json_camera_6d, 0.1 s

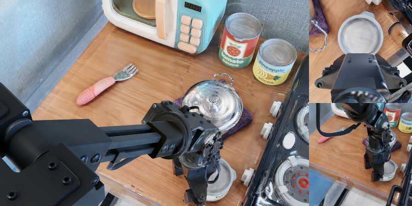R 50 123 588, 0 56 83, 29 80 -53, 39. Camera 582, 0 -55 -83
{"arm": {"position": [0.050, 0.123, 0.588], "rotation": [0.956, -0.242, 0.165, 0.293, 0.796, -0.530], "gripper": 0.039}}

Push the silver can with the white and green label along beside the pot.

{"arm": {"position": [0.055, 0.123, 0.586], "rotation": [0.948, -0.263, 0.181, 0.319, 0.788, -0.526], "gripper": 0.038}}
